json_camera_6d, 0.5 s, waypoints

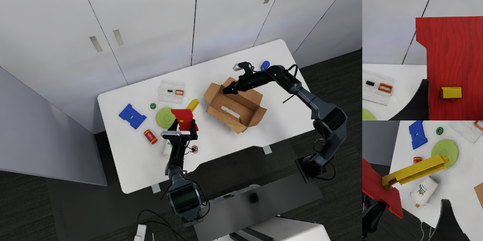R 204 -134 1158, -71 23 66, 60 -30 74, 40. L 16 7 1179, 20 -88 44, 90 0 -43, 77. Camera 1455, 0 -28 -96
{"right": {"position": [0.204, -0.134, 1.158], "rotation": [-0.366, -0.927, -0.077, 0.599, -0.298, 0.743], "gripper": 0.040}, "left": {"position": [0.016, 0.007, 1.179], "rotation": [-0.375, -0.482, -0.792, 0.904, -0.002, -0.427], "gripper": 0.077}}

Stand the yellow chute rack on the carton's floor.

{"right": {"position": [0.182, -0.150, 1.152], "rotation": [-0.201, -0.978, 0.053, 0.625, -0.086, 0.776], "gripper": 0.039}, "left": {"position": [0.046, -0.048, 1.206], "rotation": [-0.418, -0.485, -0.768, 0.897, -0.085, -0.434], "gripper": 0.036}}
